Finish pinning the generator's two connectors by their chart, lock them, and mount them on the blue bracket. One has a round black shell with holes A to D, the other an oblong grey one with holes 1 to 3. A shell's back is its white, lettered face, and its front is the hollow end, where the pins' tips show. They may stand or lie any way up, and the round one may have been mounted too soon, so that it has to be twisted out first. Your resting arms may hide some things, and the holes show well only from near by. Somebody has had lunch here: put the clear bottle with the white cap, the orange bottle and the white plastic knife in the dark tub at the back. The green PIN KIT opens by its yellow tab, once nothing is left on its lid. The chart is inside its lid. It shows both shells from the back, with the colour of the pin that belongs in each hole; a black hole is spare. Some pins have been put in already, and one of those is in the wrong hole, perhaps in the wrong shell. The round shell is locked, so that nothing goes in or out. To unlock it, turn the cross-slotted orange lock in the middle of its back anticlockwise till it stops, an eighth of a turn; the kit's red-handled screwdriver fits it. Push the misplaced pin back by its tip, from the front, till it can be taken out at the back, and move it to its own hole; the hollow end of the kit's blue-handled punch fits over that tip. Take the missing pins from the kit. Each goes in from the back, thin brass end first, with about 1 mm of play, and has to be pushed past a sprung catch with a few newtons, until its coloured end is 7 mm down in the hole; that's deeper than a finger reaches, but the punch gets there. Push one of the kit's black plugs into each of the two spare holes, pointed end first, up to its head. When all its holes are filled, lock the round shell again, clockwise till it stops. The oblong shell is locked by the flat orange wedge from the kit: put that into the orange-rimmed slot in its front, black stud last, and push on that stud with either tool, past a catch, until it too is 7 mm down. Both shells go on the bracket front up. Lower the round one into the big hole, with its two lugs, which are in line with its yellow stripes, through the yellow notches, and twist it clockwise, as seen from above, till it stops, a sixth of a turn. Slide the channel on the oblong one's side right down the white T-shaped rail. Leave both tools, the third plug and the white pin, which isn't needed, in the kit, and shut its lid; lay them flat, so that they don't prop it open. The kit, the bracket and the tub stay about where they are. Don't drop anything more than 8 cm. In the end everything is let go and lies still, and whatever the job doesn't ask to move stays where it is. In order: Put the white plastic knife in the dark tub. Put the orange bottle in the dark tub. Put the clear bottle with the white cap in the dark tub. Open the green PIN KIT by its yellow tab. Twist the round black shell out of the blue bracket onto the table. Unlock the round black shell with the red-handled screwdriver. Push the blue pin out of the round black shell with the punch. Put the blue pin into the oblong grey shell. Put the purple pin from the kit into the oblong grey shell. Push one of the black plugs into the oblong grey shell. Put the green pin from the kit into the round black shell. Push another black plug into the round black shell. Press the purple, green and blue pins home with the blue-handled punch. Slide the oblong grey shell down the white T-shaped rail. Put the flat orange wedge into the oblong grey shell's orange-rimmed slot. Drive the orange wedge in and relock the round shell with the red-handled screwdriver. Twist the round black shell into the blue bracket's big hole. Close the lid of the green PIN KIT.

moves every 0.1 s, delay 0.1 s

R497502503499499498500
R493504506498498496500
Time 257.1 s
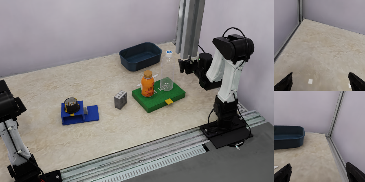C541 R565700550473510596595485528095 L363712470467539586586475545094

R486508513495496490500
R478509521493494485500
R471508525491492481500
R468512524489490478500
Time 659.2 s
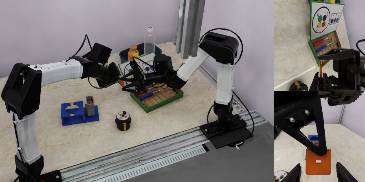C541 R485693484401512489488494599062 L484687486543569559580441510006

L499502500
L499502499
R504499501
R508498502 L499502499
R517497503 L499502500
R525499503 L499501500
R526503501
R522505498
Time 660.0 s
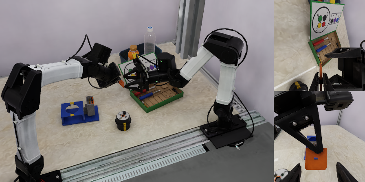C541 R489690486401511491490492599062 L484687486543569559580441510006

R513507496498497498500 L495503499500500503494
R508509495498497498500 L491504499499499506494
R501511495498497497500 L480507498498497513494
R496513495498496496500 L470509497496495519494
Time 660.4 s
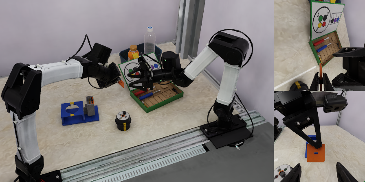C541 R492689486401510490489492599062 L483688485542570558581443510007

R486519496498493494500 L461507496496494524494
R475524497498491492500 L456504496496494527494
R466529499498489490500 L451503494495494530494
R463534496498487489500 L447504492494495531494
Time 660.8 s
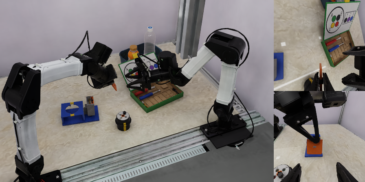C541 R488691487402513487486492599062 L475690484526578557590459515007

R464537491498485489500 L445502489493495532494
R465540488498484489500 L443500487492496532494
R469541486497485489500 L450500487493497529494
R473540485497486490500 L458501489494498524494
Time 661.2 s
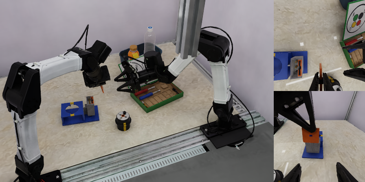C541 R477699488405521478476494597062 L463690481503585553597484520007

R482532485497488492500 L469502491495498518494
R488527486497490494500 L478507495497499513494
R492523487497491495500 L484510498498499509494
R494518489497493496500 L488513500499499506494
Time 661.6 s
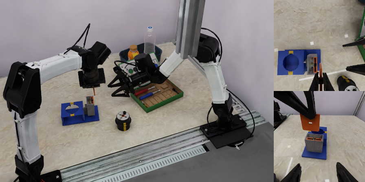C541 R471705487408527470468496595062 L457691479491587549598498520007

R495516489498494496500 L489517500499499505494
R498514489498495497500 L490517500500498505494
R498512489498495497500 L491513502501498504494
R498511490497496498500 L492511503501498503494
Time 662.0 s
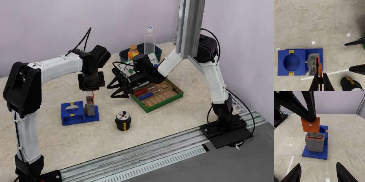C541 R470707486409528469466496594062 L455695478489587548598501520007

R498511490497496498500 L493511503501498503494
R498510492497496498500 L493511502501499503494
R499507495498497499500 L493510502500499503494
R499502498 L493509502500499503494
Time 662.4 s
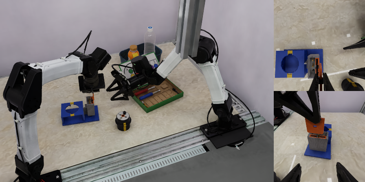C541 R470709484411529465463498593062 L455697478489587549598501520007

L493506502500498503494
L493505501500498503494
L492505501500498504494
L492505500500498504494
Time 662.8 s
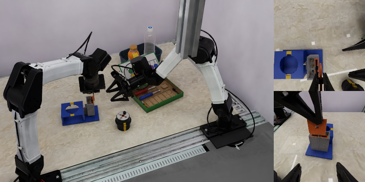C541 R470710484411529464462499592062 L456698479490587549598500520007

L492505500500498504494
L493504500500499503494
L494502500
L496500501
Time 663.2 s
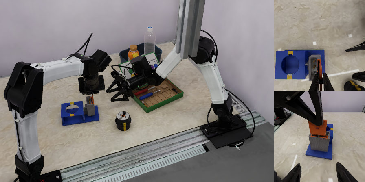C541 R470710484411529464462499592062 L454699479487586549598503521007

L498499501
hold
hold
hold
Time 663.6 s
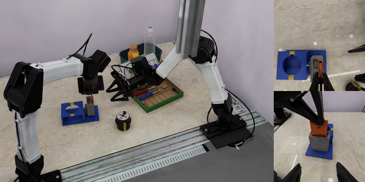C541 R470710484411529464462499592062 L453699479486586549598504521007

L501504500499500501494
L500509501497500501494
L500512501497500502494
L500512501497500502494
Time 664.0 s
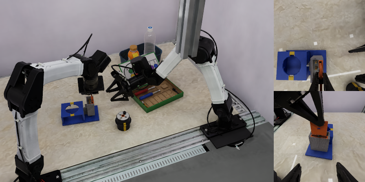C541 R470709484411529464462499592062 L453700479485586548598505521007

L501507501
L500504500
L500505500
L500507500501500499494
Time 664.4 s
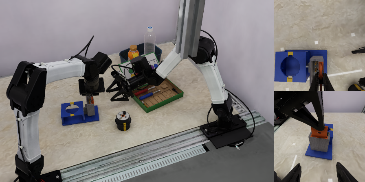C541 R470709484411529464462499592062 L453703479484587547598506521007

L499510500
L499509499
L500504500502500498494
L500502501502500498494
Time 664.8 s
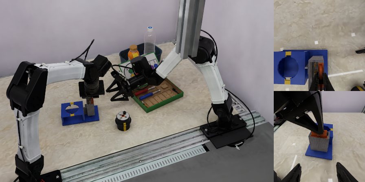C541 R470709484411529464462499592062 L453706479485587547598506521007

L500501500502500498494
L500497500
L500495500
L500494500
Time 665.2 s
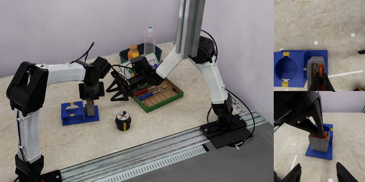C541 R470709484411529464462499593062 L453708479485587548598505521007

L500494500
L500494500
L500494500
L500494500
L500495500
L501496499
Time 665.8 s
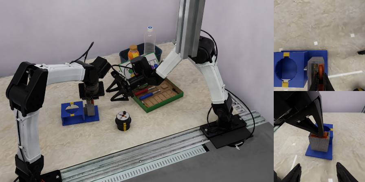C541 R470709484411529464462499593062 L453707479485586548598505521007

L501498499
hold
hold
hold
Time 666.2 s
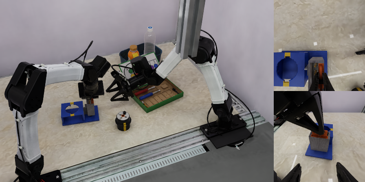C541 R470709484411529464462499593062 L453706479486586549598504521007

hold
R502500503501501498500 L501501499499500500514
R504500505502501497500 L501501499499500500508
R509500507504500492500 L501501499499500500506
R514499510506499489500
R518497512508498485500 L502494497
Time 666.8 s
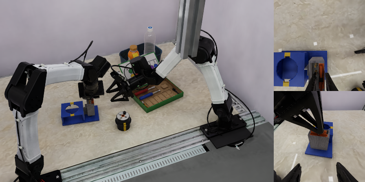C541 R470711484412533464462500593062 L453706479486586549598504521014

R522492515510498484500 L504487496
R526493516511497481500 L504484496
R530497514512497479500 L505481498
R534502513512496475500 L504485499
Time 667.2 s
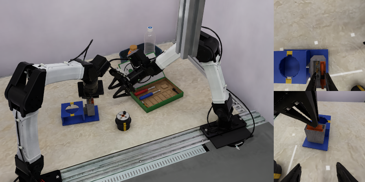C541 R473709489418546467461497592062 L452705478485587547598505521014

R538505512512497473500 L503489499
R540504513512496472480 L504490500502500498486
R543504514512496471480 L505491501502500498486
R544503514512496471467 L505491501503500498494
